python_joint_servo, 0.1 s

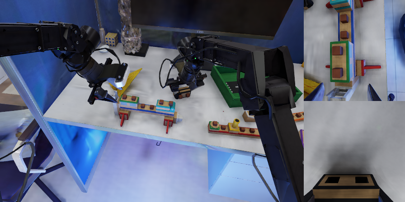R joints 17 141 123 -55 1 0, 517 -131 23, 25 8 -97, 31 -95 0, 63. L joints -14 113 92 -53 27 87, 397 111 115, 8 -53 -84, -95 21 -23, 52. Camera -57 8 536, 71 -2 -71, 0 -100 3
right.servo_j([0.299, 2.464, 2.152, -0.954, 0.014, 0.007])
right.gripper.move(0.063)
left.servo_j([-0.248, 1.968, 1.606, -0.920, 0.469, 1.515])
left.gripper.move(0.052)

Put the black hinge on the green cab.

right.gripper.move(0.023)
left.servo_j([-0.379, 1.944, 1.627, -0.840, 0.295, 1.456])
left.gripper.move(0.053)
